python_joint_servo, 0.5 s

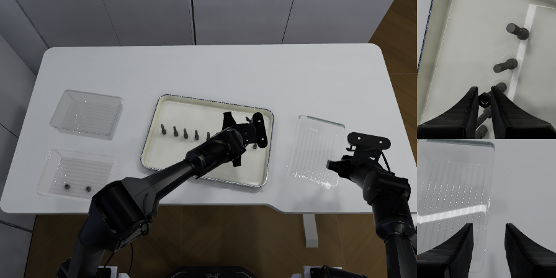R joints -12 67 -39 5 33 -5, 279 -356 121, 56 -12 -82, -21 -98 0, 29. L joints -51 120 -99 23 48 18, 380 -68 67, 50 -12 -86, -86 -19 -48, 12. Camera -14 -14 869, 44 2 -90, 1 -100 -2
right.servo_j([-0.216, 1.165, -0.674, 0.082, 0.573, -0.085])
right.gripper.move(0.029)
left.servo_j([-0.895, 2.090, -1.727, 0.399, 0.841, 0.311])
left.gripper.move(0.012)

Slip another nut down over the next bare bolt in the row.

right.gripper.move(0.030)
left.servo_j([-0.883, 2.096, -1.742, 0.383, 0.853, 0.231])
left.gripper.move(0.000)
